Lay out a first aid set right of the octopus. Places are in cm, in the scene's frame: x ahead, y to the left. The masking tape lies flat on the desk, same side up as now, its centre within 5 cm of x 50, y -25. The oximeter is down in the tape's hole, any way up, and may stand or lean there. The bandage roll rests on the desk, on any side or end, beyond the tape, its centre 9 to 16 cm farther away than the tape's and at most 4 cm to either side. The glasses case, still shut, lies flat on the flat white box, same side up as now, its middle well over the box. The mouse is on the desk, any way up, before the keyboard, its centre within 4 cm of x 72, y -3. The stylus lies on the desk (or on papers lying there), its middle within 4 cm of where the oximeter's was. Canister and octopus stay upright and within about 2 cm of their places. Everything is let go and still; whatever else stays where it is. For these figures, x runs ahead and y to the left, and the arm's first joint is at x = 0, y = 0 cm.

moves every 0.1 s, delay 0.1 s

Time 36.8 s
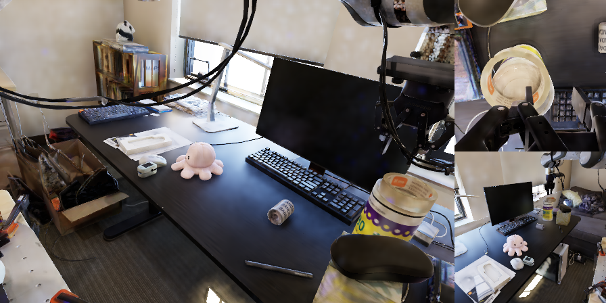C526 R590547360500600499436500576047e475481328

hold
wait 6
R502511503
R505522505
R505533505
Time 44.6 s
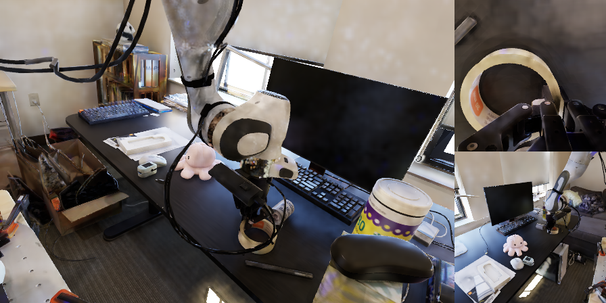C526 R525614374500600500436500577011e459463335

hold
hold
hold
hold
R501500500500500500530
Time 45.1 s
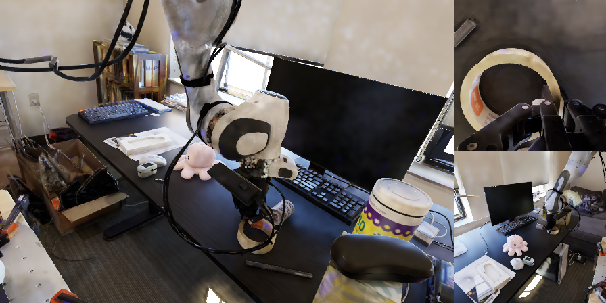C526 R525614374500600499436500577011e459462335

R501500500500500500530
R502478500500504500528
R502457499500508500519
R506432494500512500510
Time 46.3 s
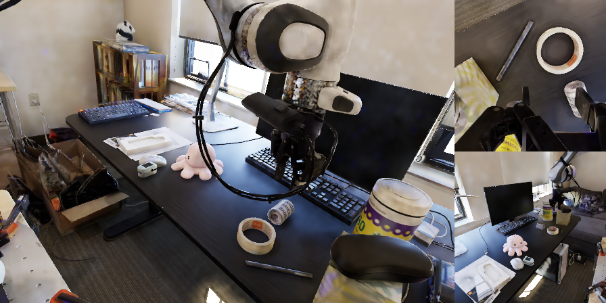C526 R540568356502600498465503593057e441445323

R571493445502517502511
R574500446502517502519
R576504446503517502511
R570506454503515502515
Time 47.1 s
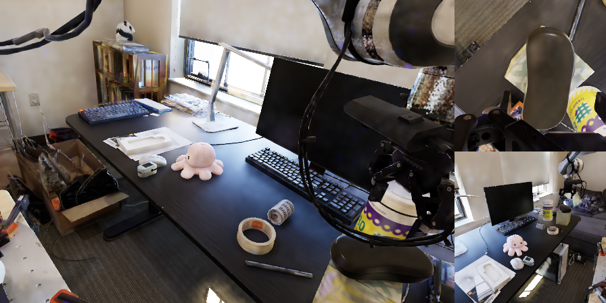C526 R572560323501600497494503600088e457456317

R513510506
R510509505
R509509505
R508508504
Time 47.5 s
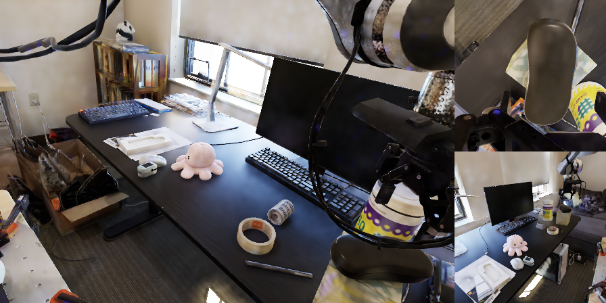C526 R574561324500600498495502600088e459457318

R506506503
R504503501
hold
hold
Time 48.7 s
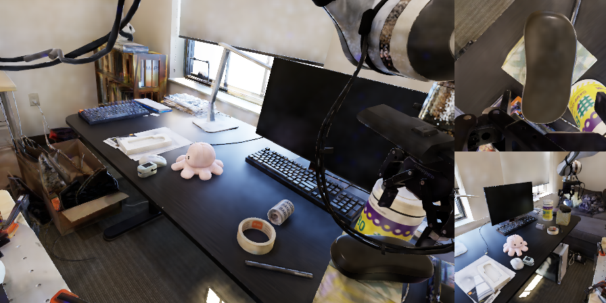C526 R576563325500600499495501600088e462460318

R497499500
R497499500
R497499500
R498499500
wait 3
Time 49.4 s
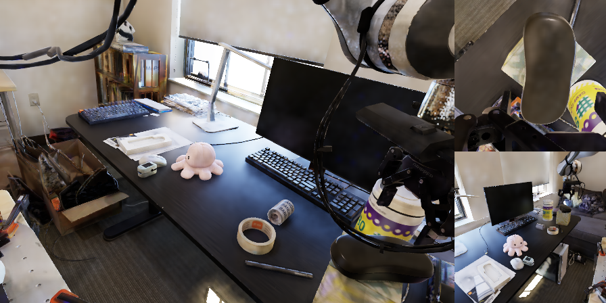C526 R575562325500600499495500600088e461459318

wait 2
R502511502
R503522503500501500500
R504534503
R507543503
R509546502
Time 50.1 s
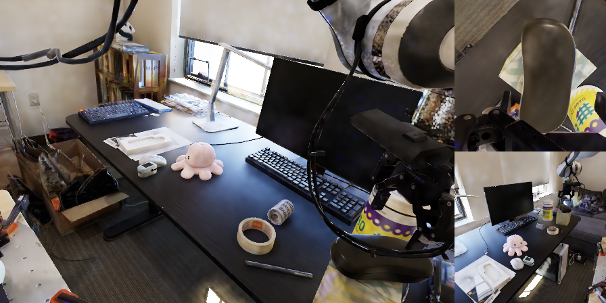C526 R574566325498600500495500600088e462460318

R510545501
R510540501
R510535501
R510524501
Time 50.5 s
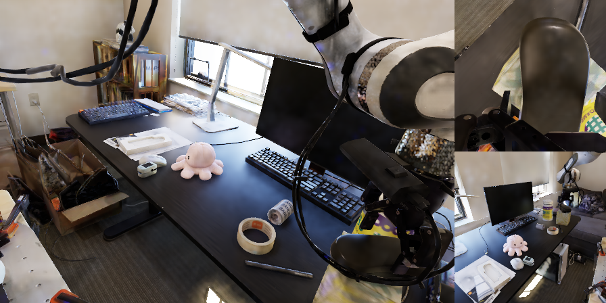C526 R574578325498600500495500600088e465464318

R510516501
R510509501
R510506501
R510505501
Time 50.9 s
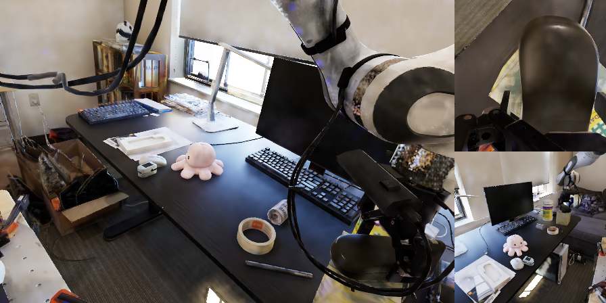C526 R574582325498600500495500600088e467465319

R509506501
R508506501500501498460
R507505501500501499460
R505504500500501499460
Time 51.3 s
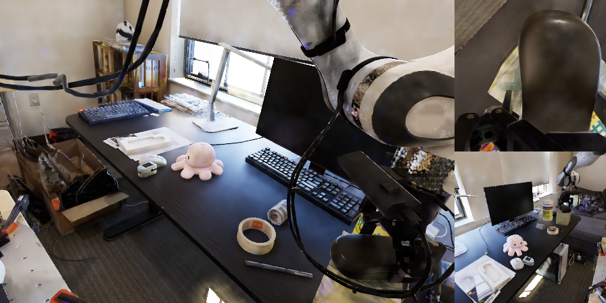C526 R575583326499600500496500600080e467466319

R504501500500501500460
R503500500500501500460
R502500500500501500460
R501500500500501500460
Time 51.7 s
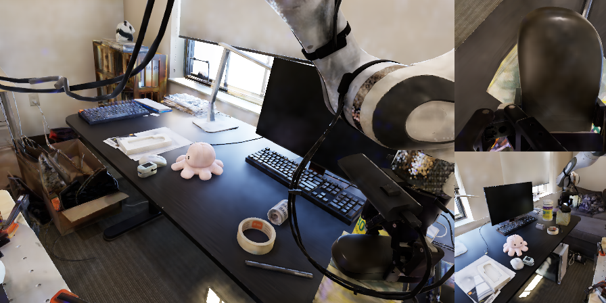C526 R576583326500600500496500600067e468467319

hold
hold
hold
R491487507500498500490
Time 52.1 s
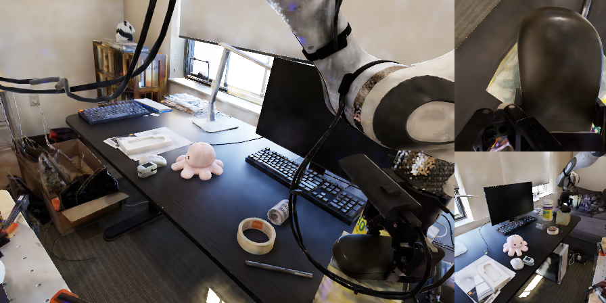C526 R576583326500600500497500600067e467467319

R483474516500496500490
R465469534500494500490
R446465550499492501490
R429471560499491501490
R419477562498491501490
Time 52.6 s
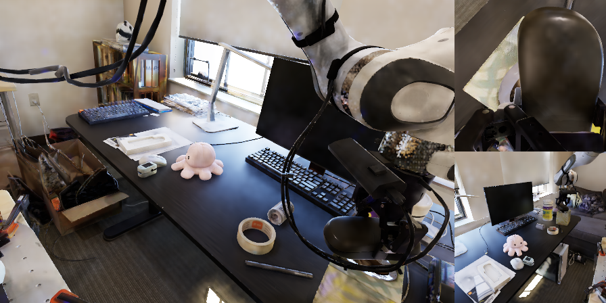C526 R572579336500600502492498600067e464463321

R417485559497490500490
R417490555497490499490
R419493552497491498490
R421494550497491498490
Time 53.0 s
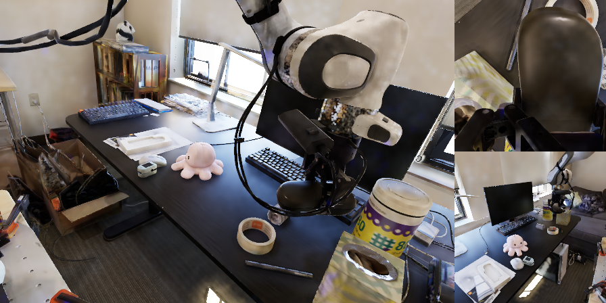C526 R552577358498600502484498599067e453454326

R423494550497491497490
R424494550498490497490
R426494550498490497490
R427494549498490497490
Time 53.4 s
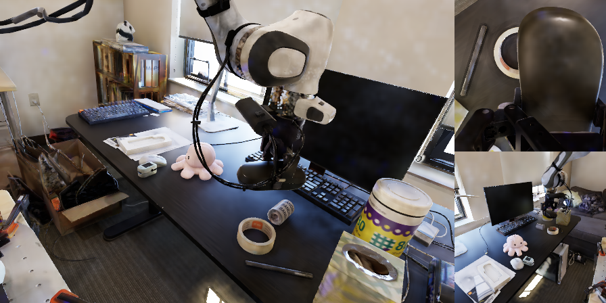C526 R529578380497600502474497597067e443449331

R429494549498491497490
R430495549498491497490
R431495549498491497490
R433495549498490496490
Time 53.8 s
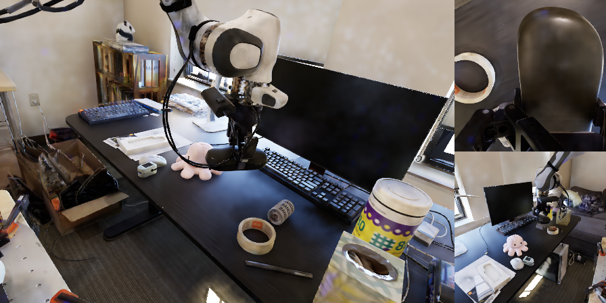C526 R511579397496600502467497594067e437447334

R434495550498490496490
R435496550498491496490
R436496550498491496490
R438498551499491496490
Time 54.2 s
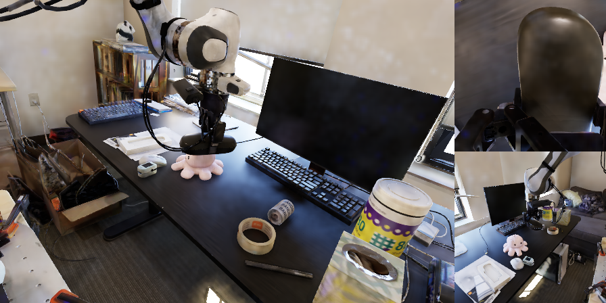C526 R491580416497600501459498591067e433447339

R440499553499490496490
R442501556499490497490
R444503559499490497490
R444504560499491498490
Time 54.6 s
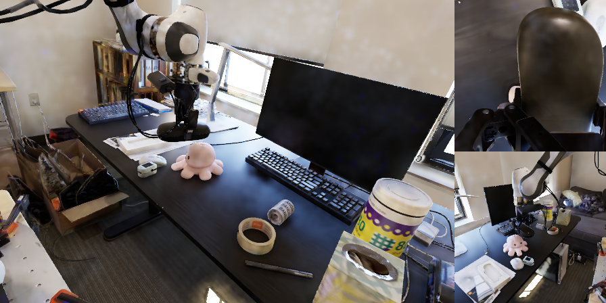C526 R471580433498600501451498587067e429448344

R445505560498491498490
R445505560497491498490
R445509560497491497490
R445513561497491497490
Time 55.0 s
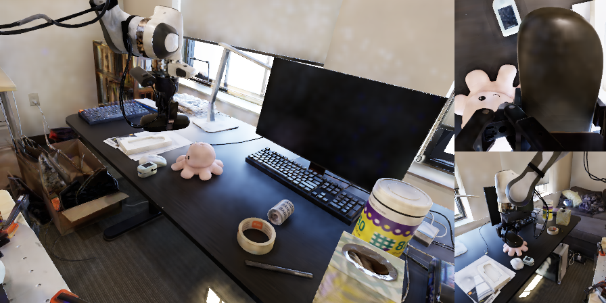C526 R450581455498600502444497582067e427454355

R450521557497491497490
R455527553497492497490
R465537544497495497490
R473544536497497497490
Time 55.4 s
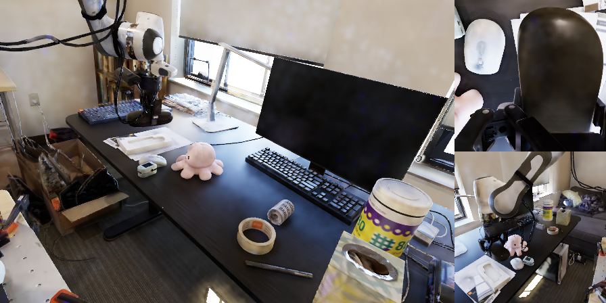C526 R433588471497600502438497578067e426463366

R486548524498498497490
R495548516498498496490
R502540510499498496490
R505531507500498496490
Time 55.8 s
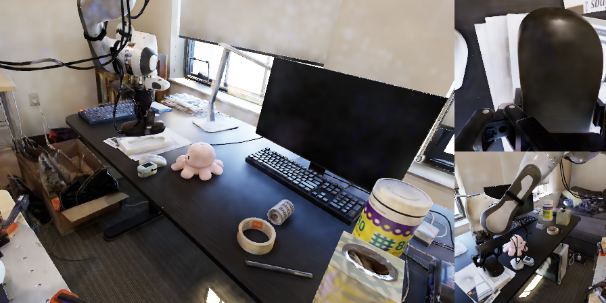C526 R427603476496600499438498578067e426474375

R505517505500498496490
R505506504500498495490
R504498503500498495490
R503495502500498495490
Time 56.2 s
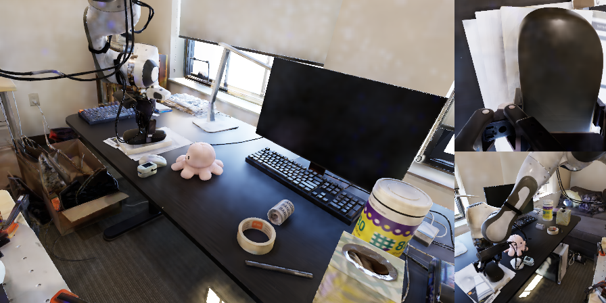C526 R428609477496600499438498578067e427479378

R503496500500498495490
R503497499500498495490
R502497498500498496490
R501497498
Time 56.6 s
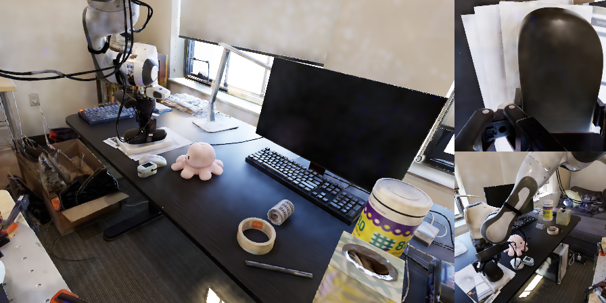C526 R428609478498600499437499578067e426479378

R501496498
R501496498
R501496498
R501497497
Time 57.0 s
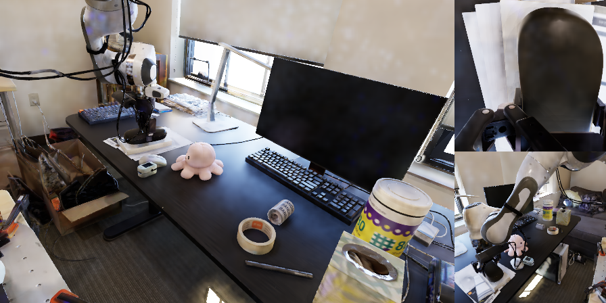C526 R428608478500600500437501577067e425479378

R500498497
R499500496
R499500496
R499501497
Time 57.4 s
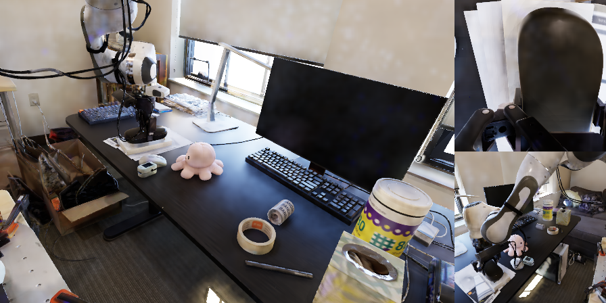C526 R429608478501600499436501577067e425478378

hold
hold
hold
hold
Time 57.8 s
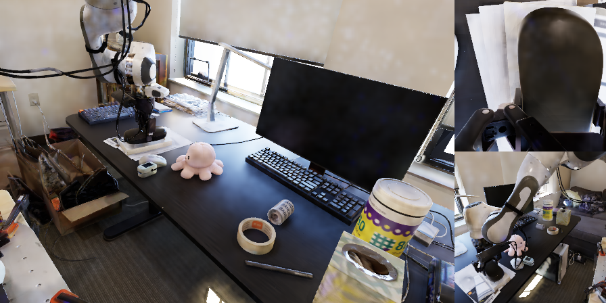C526 R429608477501600499436501577067e425478378

hold
R500500500500500501521
R500499500500500501521
R500484500500500501521
R500469500500500501514
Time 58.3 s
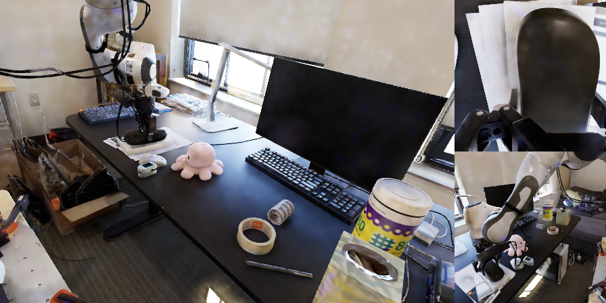C526 R429607478501600500436501577079e425477377

R502450488
R503437473498499501500
R508452445497494502493
R514471423497489502493
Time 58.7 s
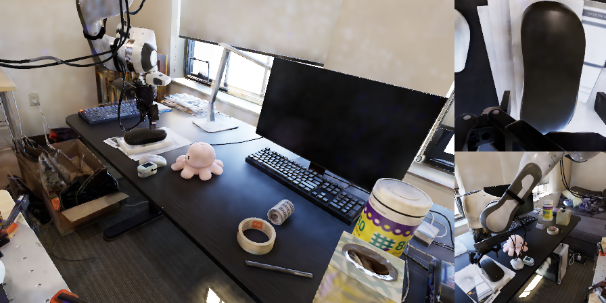C526 R431594477502600502437500577087e425470372

R518495406496485503488
R519509402498484503494
R518516404499484503489
R516517407500483503494
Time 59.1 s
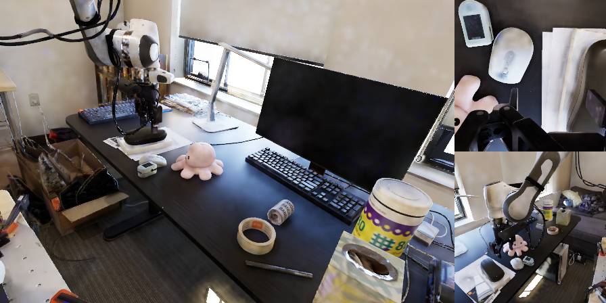C526 R439592453502600499428502569074e426456359

R512517422500487503494
R509517437501492502500
R502510463501495502500
R498504484501496501500
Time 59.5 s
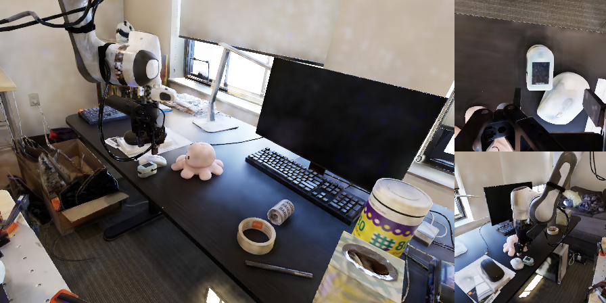C526 R445598429501600498421502561068e427450350

R498499498501497501500
R499496505502497501500
R500496507502497501500
R500497507
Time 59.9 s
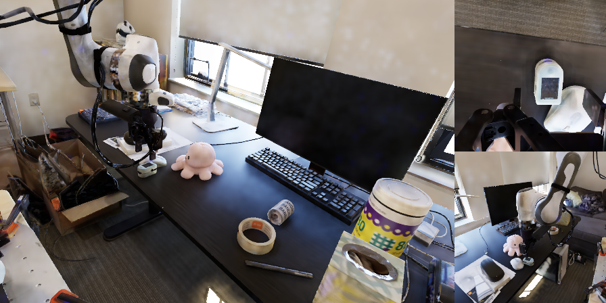C526 R444599426501600499420501560068e427449349

R499498505
R499499504
R499499504
R499500503
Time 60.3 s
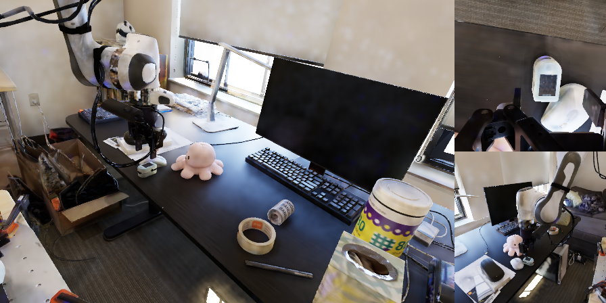C526 R444599426500600500419500559068e427449349

R500500503
R501500502
hold
hold
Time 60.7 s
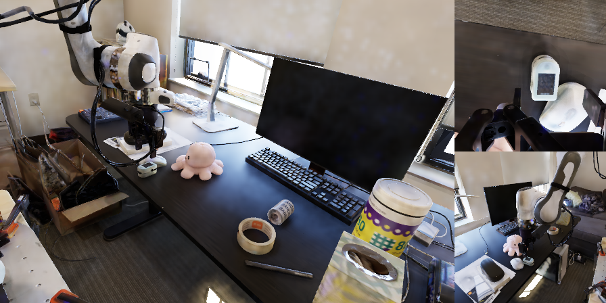C526 R444598427500600500419500559068e427449349

hold
hold
hold
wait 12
R499511498499500500486
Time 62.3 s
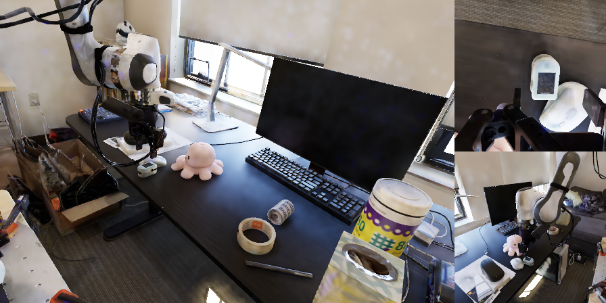C526 R444599427500600500419500559068e427450349

R499522497499500500486
R499529498500500499489
R501532500
R502529503
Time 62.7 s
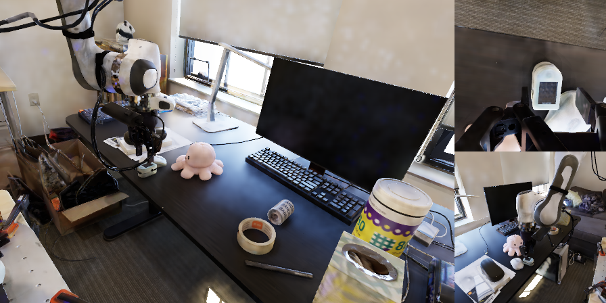C526 R443604425498600498419500558054e429452352

R502526505
R502522506502501498500
R502520506502501498500
R503514505502501497500
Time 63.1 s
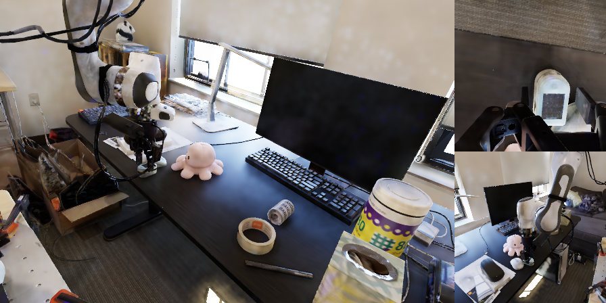C526 R443610425498600498419499559054e431455355

R503509505502501497500
R502505504502501497500
R502502504502501497500
R502502503502500497500
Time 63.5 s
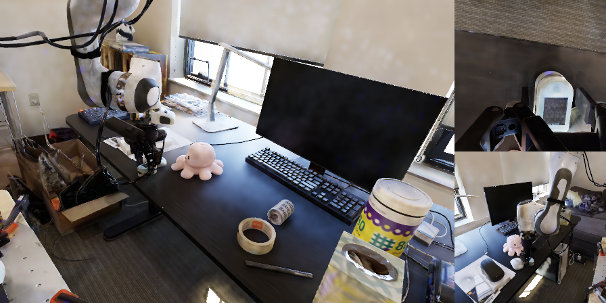C526 R443613426497600498419499559054e432457357

R502502503502500497500
R501502502502500498460
R500502501501501499460
R500501499501500499460
